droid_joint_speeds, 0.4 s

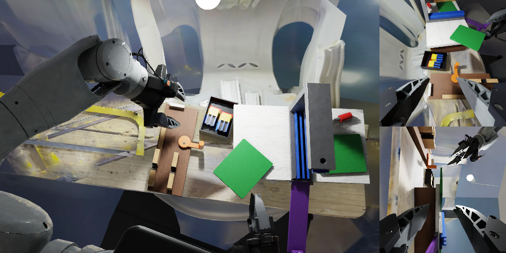R joints -107 -69 44 -54 -69 8 -68, 235 -94 81, 88 48 3, -2 -2 100, 57. L joints 76 -42 -52 -88 -1 15 -56, 361 154 125, 10 -57 -82, -99 -17 0, 60. Camera 88 22 992, 27 10 -96, 35 -94 0

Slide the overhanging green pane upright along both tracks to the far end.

[0.03, -0.01, -0.01, 0.00, 0.00, 0.00, 0.03, 0.36, 0.00, 0.00, 0.00, 0.00, 0.00, 0.00, 0.00, 0.24]
